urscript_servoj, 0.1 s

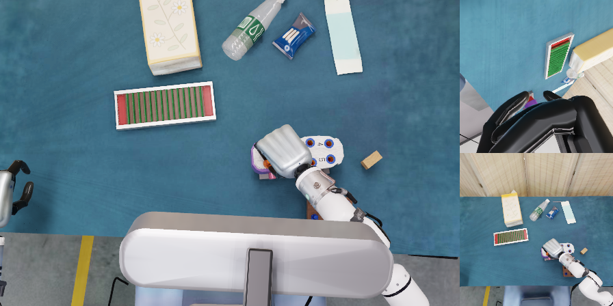R joints 13 -116 69 -109 -154 -38 6, 380 -79 112, -27 40 -88, 82 57 1, 16, tips -20 104 108, -41 119 136, -43 79 92, -54 79 74, -68 84 61. L joints -11 -69 8 -91 79 95 7, 320 420 187, 42 -61 -67, 88 9 47, 16, tips 28 98 114, 53 115 133, 49 78 87, 63 78 74, 72 83 55. Camera 209 1 1117, 19 1 -98, 3 -100 0
servoj([0.2341, -2.0281, 1.2064, -1.9089, -2.6796, -0.6656, 0.1048]) # right
rq_move(216) # right
set_thumb([-0.020, 0.104, 0.108]) # right
set_index([-0.041, 0.119, 0.136]) # right
set_middle([-0.043, 0.079, 0.092]) # right
set_ring([-0.054, 0.079, 0.074]) # right
set_little([-0.068, 0.084, 0.061]) # right
servoj([-0.1949, -1.2078, 0.1483, -1.5796, 1.3748, 1.6572, 0.1288]) # left
rq_move(213) # left
set_thumb([0.028, 0.098, 0.114]) # left
set_index([0.053, 0.115, 0.133]) # left
set_middle([0.049, 0.078, 0.087]) # left
set_ring([0.063, 0.078, 0.074]) # left
set_little([0.072, 0.083, 0.055]) # left

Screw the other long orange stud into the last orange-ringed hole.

servoj([0.1587, -2.2191, 1.1913, -1.9874, -2.9954, -0.8168, 0.2378]) # right
rq_move(226) # right
set_thumb([-0.021, 0.104, 0.109]) # right
rq_move(209) # left
set_index([0.053, 0.114, 0.133]) # left
